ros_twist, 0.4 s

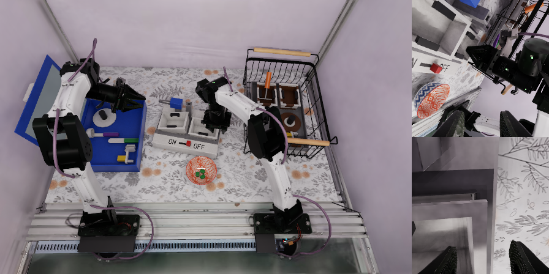R 363 -83 70, -6 -11 -99, -20 -97 12, 37. L 381 204 233, 12 -85 -51, 43 -41 80, 27. Camera -165 8 937, 50 -4 -87, -2 -100 4

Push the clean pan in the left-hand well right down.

right_twist: {linear: {x: 0.029, y: -0.008, z: 0.100}, angular: {x: 0.01, y: -0.12, z: 0.16}}
right_gripper: {position: 0.038}
left_twist: {linear: {x: 0.002, y: -0.019, z: -0.055}, angular: {x: 0.37, y: -0.17, z: -0.22}}
left_gripper: {position: 0.026}
